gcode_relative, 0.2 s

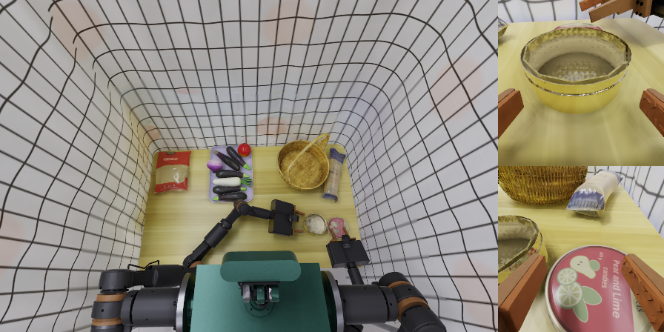R 249 -364 47, 94 7 -33, 8 -100 0, 46. L 290 -209 35, -13 -91 -39, -99 15 0, 71. Camera 68 19 1155, 41 0 -91, -1 -100 -1

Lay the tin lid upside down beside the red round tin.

T1 G91 G1 X1.0 Y-0.7 Z-2.0 A0.0 B0.6 C-0.6 S35.4
T2 G91 G1 X0.0 Y0.0 Z0.0 A0.0 B0.0 C0.0 S72.0
